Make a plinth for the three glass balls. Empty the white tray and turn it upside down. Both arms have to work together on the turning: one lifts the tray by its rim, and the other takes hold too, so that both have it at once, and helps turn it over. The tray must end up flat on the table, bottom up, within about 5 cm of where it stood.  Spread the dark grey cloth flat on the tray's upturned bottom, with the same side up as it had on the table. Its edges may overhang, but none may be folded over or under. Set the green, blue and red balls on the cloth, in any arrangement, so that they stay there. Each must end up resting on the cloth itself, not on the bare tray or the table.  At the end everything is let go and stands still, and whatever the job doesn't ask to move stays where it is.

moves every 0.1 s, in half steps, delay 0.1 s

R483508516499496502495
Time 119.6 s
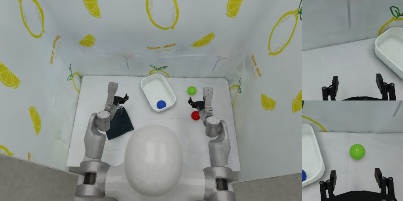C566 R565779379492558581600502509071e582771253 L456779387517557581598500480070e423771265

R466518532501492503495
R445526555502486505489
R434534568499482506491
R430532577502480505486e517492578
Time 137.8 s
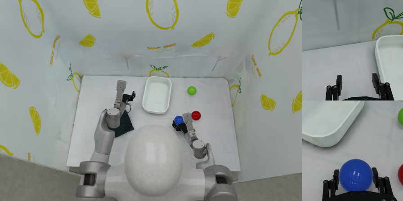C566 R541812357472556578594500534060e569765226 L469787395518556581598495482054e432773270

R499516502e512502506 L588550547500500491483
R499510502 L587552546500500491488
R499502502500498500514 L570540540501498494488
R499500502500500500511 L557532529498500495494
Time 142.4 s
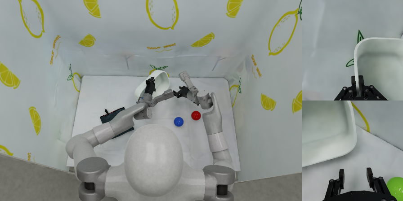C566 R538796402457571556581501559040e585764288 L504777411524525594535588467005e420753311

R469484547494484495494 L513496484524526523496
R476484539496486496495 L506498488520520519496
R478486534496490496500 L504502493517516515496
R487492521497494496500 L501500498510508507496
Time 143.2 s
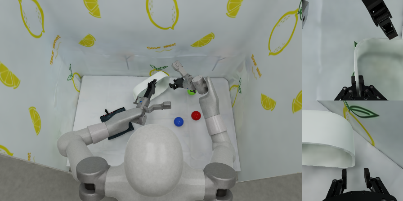C566 R532793412454576546573502568032e583754305 L507777408538513591514597480005e414748312

hold
R493500505
R485500512
R477500520
R473500522503502499500
R475500523503502499492
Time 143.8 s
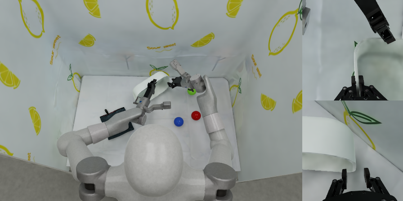C566 R529794414455576547573501568032e581754307 L507776408538513592514597480005e414748312

R476502521500500500492
R485500517500500500493
R488498514
R496500507500500500476
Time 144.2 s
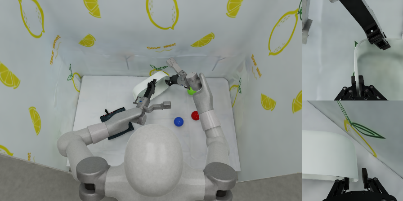C566 R525794418455576547573501568023e577752310 L507776408538513592514597480005e414748312

R498498504500500500477
R500498500500500500488
R500500500500500500495
R500500500500500500495
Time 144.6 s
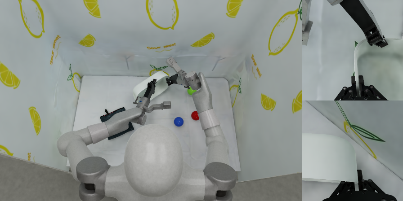C566 R525794419455576547573501568006e576753310 L507776408538513592514597480005e414748312

R500500500500500500495
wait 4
R503502499506502505495 L504504496508502506496
R504506500512504511495 L509508491514504512496
R508518493519508516495 L514518485520508517496
R510520494526510520495 L516522481526510520496
R510526489528510521495 L517528480528510521496
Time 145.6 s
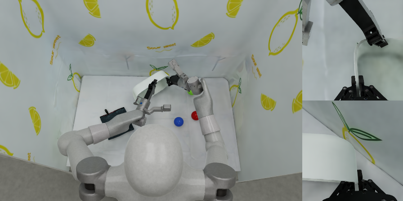C566 R525794420451565558575499566006e576758304 L508776407540504591505600494005e415749313

R510528489529510519495 L517530480529510519496
R509526491529510519495 L514532480529510519496
R509528491529512519495 L512534481529510519496
R506528492527512518495 L511536483527510518496
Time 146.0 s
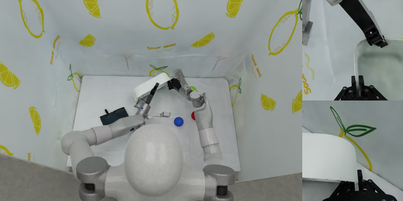C566 R526796419447542574580494560006e574766291 L511780403547489588492598517005e418751313

R506528492527510518495 L509536482528508516496
R505522494522508514495 L507530486524506514496
R504522496517506511495 L505528491517506511496
R502512496508504506525 L502516496508504506496
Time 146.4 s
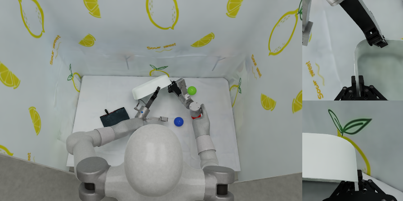C566 R527800419449521583584492554006e571770285 L513785400554477581483592537005e422754312

R502510496499502502525 L501510498
R503502499499500502519
hold
hold
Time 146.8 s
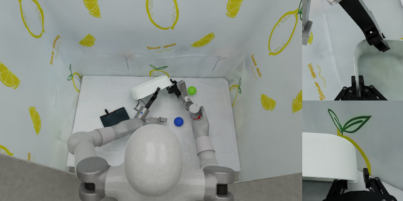C566 R527801418449518584585493553029e570770284 L513787400555477580482590539005e423754312

hold
hold
R510498485 L503502499500500500514
R520496470 L502506501
R534498450498502499500 L500504500500500500523
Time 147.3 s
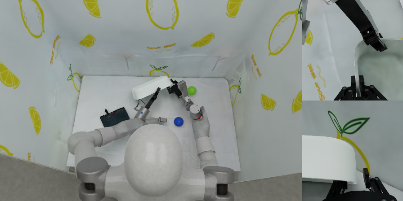C566 R528800417449517584585493553029e571771282 L513787400555477580482590539011e424754313

R544498439 L498504499500500500514
R558492447493512501500e537504431 L498504499500500500508
R569488456490520502500 L498504499
R573478470488524501505 L505510487488500494511
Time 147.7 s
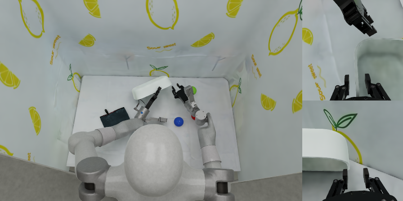C566 R538797408454519587588495547029e576772271 L513787400555476580482590539029e424754312

R576478478484528501505 L511516474475500487511
R559476481486522502512 L514514469471500487517
R544480480488516501509 L512508472472500488511
R529486479492510498517 L508506475473500486514
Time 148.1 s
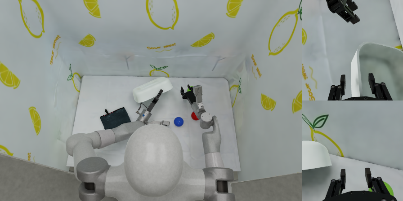C566 R552792403470528591595500532038e578772263 L516790395554486583489597523046e421755311

R514488476492504498513 L506510479473498486509
R510492476490504497519 L505516482473498486513
R511490479492504498513 L505518485473500486509
R507492481494502499513 L504522488473500486511
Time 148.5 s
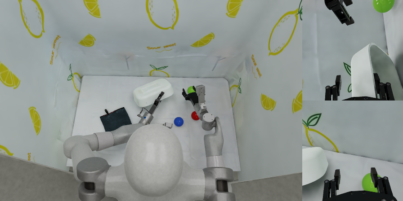C566 R556790399474534590596500527060e579772259 L518792391553498585498600503062e419755309

R507496486495502497507 L503524490473500486507
R505498491 L500530491472500488500
R502500496 L498534495472500488500
L499538497473498486500
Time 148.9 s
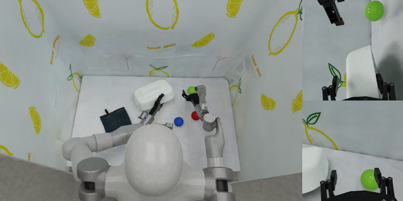C566 R557788397476537590596500526069e579772258 L519798388554511584508598483070e418756307

L499540497473498486500
L499544497473500486500
L500542500473500486500
L502526496484498492500
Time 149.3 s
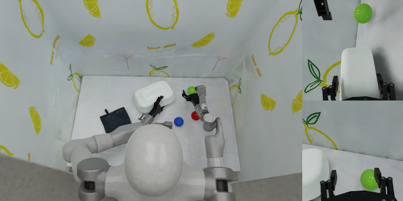C566 R557788397476537590596500526069e579772258 L519809387555524580518590461070e418757305

L505504491
L509498482
L512498477
L514494473
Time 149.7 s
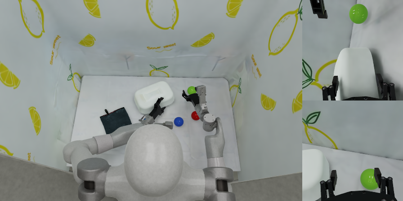C566 R557789397476537590596500526069e579772258 L520809385555524580519589460070e418758304

L514490473
L510468480
L505454485
L501444494
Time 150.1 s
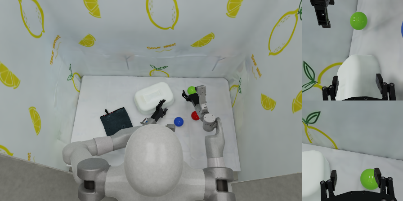C566 R557789397476537590596500526069e579772258 L522805380555525580520589459070e417758303

L498444499
L496466503
L498490504
L496502503
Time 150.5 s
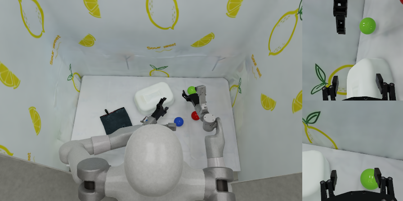C566 R557789397476537590596500526069e579772258 L523796380555524580520589459070e414756304

L496502503
L496500503
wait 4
L504498497499500497500e502504496
L512492490493496487500e508516484
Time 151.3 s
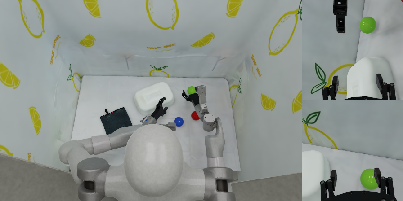C566 R557789397476537590596500526069e579772258 L522796380555524580520589459070e415756303

L519484480486490475500e516532463
L520474474480482463500e524544443
L507472477473474455500e530552423
L487476482470468449500e534552403
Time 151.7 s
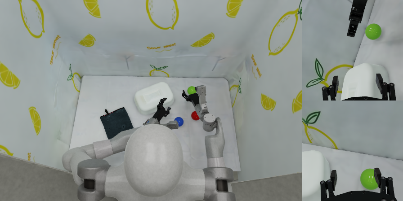C566 R557789397476537590596500526069e579772258 L525792377552522583541578453070e418762295

L456486489466460447500e535548386
L421504492465452449500e537538373
L390522491465446453500e539526365
L362546484464442460500e540512363
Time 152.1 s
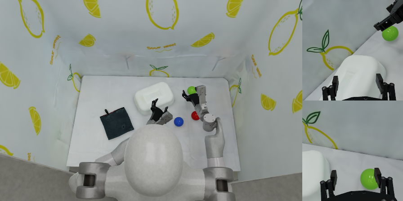C566 R557789397476537590596500526069e579772258 L513790376534526590578545458070e425771272

L342560472465440467500e539498365
L337570455468442475500e535484374
L343570443473448482500e531476390
L363562439477456488500e526472408
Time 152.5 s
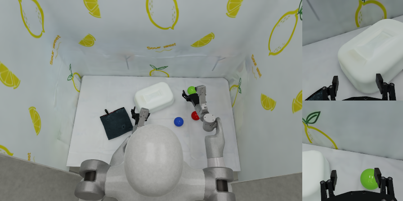C566 R557789397476537590596500526069e579772258 L481802370504543590597519487070e432770248

L393548446483466494500e521476432
L436526463490480497500e512484459
L475512483496492500500e505492482
L493502496
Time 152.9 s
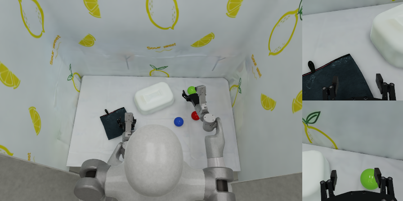C566 R557789397476537590596500526069e579772258 L463810361488552585599514505070e435766235

hold
hold
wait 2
L502510510500498500486
L504520522498496499486
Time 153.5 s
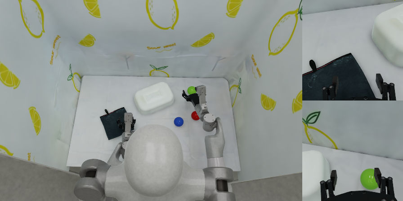C566 R557789397476537590596500526069e579772258 L463810361487552584599514506068e436767236

L504528531501496498474
L503534533501494498482
L503536521500496500489
L502528514e486508527
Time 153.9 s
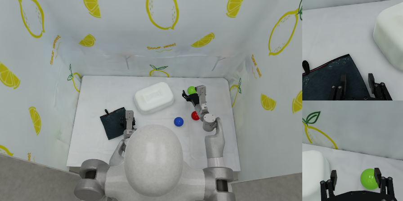C566 R557789397476537590596500526069e579772258 L463816367485553584599514509041e439769240

L499520506e478504520
L502510505
L504508500498502499460
L504506497498502499460
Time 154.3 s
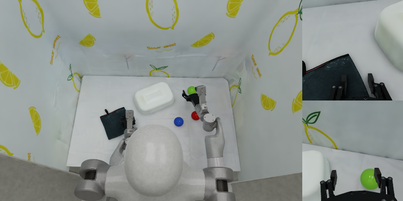C566 R557789397476537590596500526069e579772258 L463819369484552584599514510034e437770244

L503508495498502499473
L500508496497500501490
L502506496497500501490
L502506496497500501490
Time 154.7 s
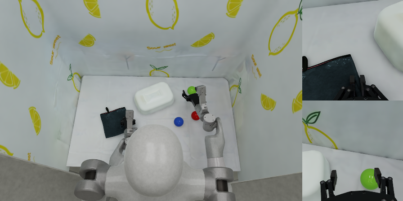C566 R557789397476537590596500526069e579772258 L463819369485552584599513510010e437770244

L502506496
L502504496
L502504496
L502504496
L501504498
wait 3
L506486505502510501490
L511468514504518500490
L518442527509526500490
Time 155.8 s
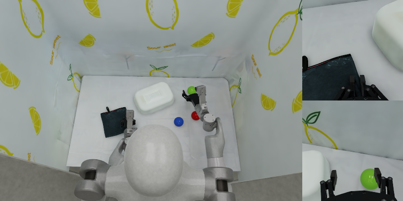C566 R557789397476537590596500526069e579772258 L464819369488553584599514505010e435770244

L519422539511532501490
L519416550513534502490
L520418557515534501490
L528424568515532501491
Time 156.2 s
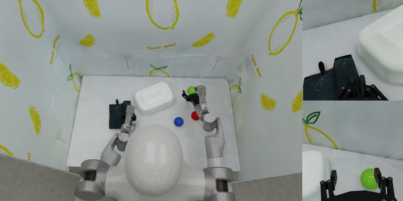C566 R557789397476537590596500526069e579772258 L469807375509549587597514482010e424769250

L534430575513530500491
L544442569512532499491
L547450557511534501491
L554462539509540500491
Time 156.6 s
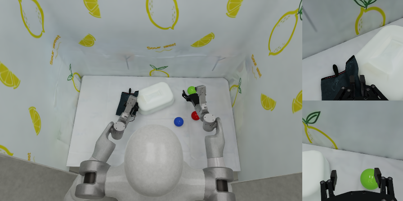C566 R557789397476537590596500526069e579772258 L478797388530543585591515461010e417768263

L559470525507544499491
L559476516504546500491
L560476515504546502491
L561478513504544502491
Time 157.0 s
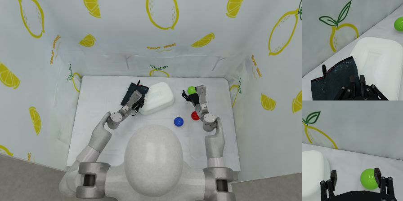C566 R557789397476537590596500526069e579772258 L491793391556541571573515434010e411764277

L562480511504544500491
L557492502504538502491
L552504495503530504491
L556518481501524503491
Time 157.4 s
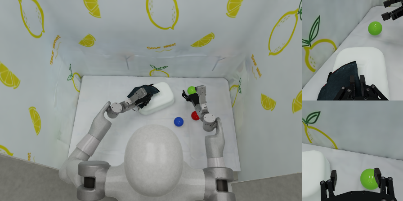C566 R557789397476537590596500526069e579772258 L502793391574542552551516415010e411761289

L554526473501520503491
L554530469499518502491
L551528470499516502491
L544520475501514503491
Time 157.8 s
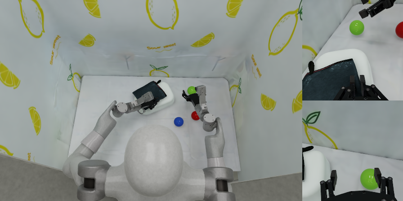C566 R557789397476537590596500526069e579772258 L512800385580545541539515409010e415762293

L535516480501512503491
L521504490502506501523
L510496498503502499523
L504492502503502499518
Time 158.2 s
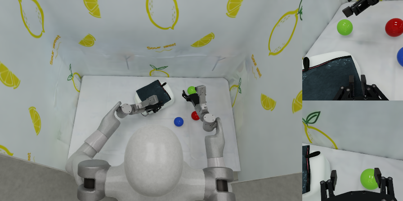C566 R557789397476537590596500526069e579772258 L518804382581546536533515407021e418763295

L504492502
L504492502
L504492500
L504494500
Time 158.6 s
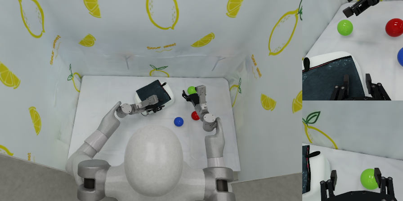C566 R557789397476537590596500526069e579772258 L518803382581546536533515407031e418762295

L502496501
hold
hold
hold
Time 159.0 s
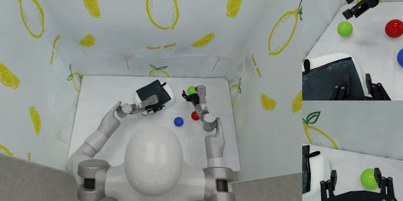C566 R557789397476537590596500526069e579772258 L518803382582546536532516407031e417762295

R505510503496506500500 L498486499
R512520506489512499500 L496474500500498500500
R516530513484520501500 L479468503498490499509
R518534518482526500500 L463468502496484498509
R515536519480528499500 L442478495495476497508
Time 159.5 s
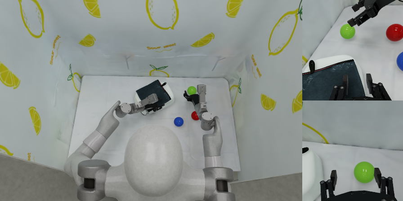C566 R561795398487546588599500514069e575773260 L516798382580546539536514408037e415762293

R514534521480526499500 L428484495495468497500
R509524518484520501500 L419492492493466496500
R507518517488516501500 L420492491493466496500
R505506512496510500500 L417496492492466498500
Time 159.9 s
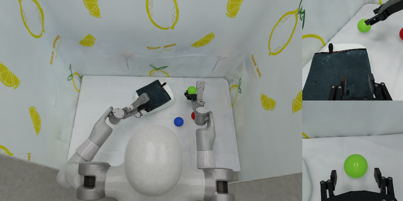C566 R565802401503558581600500497069e567774267 L502794381571545554556510418042e409762282

R499498506e514498507 L420494491492466498500
Re526498502 L419492492493466496505
R501496503 L419492492493466496505
R498496504 L419494492492468498505
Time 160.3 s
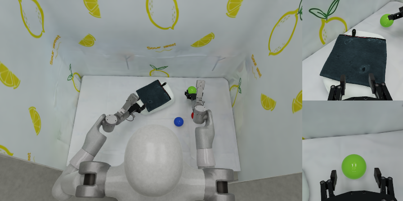C566 R565803401505559580600500494069e567774269 L485792380557547568575504434045e406761269

R496498503 L423494493492468498500
L438494493495474497500
Re517498502 L454496493496480498500
Re517498502 L472500497498488499500
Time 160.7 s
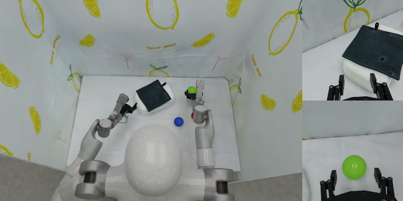C566 R565803402505559581600500494069e567774269 L471790379543550576587501450048e406761260

L492500498
hold
hold
hold
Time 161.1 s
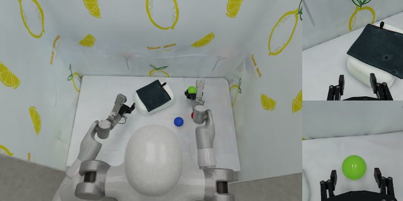C566 R565803402505559581600500494069e569774269 L470790379541550577588500453048e406761258

hold
hold
hold
hold
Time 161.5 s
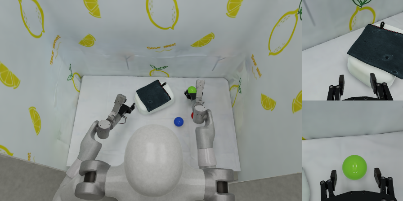C566 R565803402505559581600500494069e569774269 L469790379540550577589500454048e406761258

R501512507
R501524516
R501538525
R501544530
R502544528
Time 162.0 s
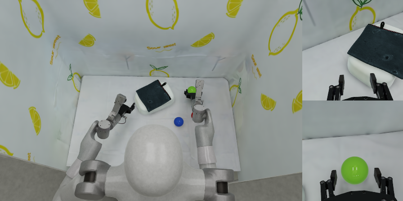C566 R565808405505559581600500494069e569773272 L469790379540550577589500454048e406761258

R500540527499500502500
R499528520
R498516513e513494513
R497506505500500500475e514496507
